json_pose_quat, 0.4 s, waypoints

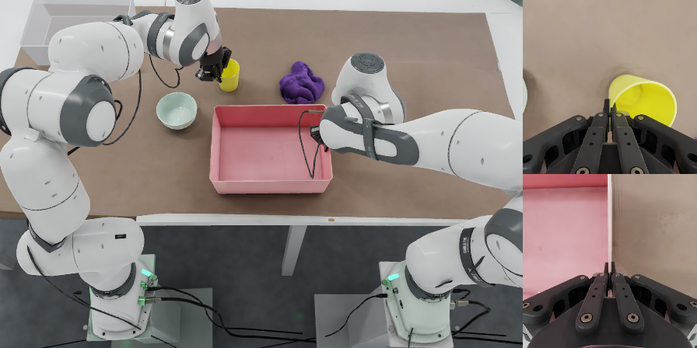R 327 -154 87, 0 10 -99, 1 -99 -10, 3. L 577 158 65, 9 -11 -99, 73 -67 14, 4. Camera -276 30 1121, 45 0 -89, 1 -100 1
{"right": {"position": [0.327, -0.154, 0.087], "rotation": [0.052, -0.999, -0.005, -0.002], "gripper": 0.003}, "left": {"position": [0.577, 0.158, 0.065], "rotation": [0.071, 0.912, 0.403, 0.019], "gripper": 0.004}}

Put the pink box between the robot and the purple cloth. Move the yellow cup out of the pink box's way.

{"right": {"position": [0.320, -0.154, 0.075], "rotation": [0.061, -0.998, 0.004, 0.003], "gripper": 0.036}, "left": {"position": [0.578, 0.163, 0.059], "rotation": [0.066, 0.907, 0.414, 0.032], "gripper": 0.036}}
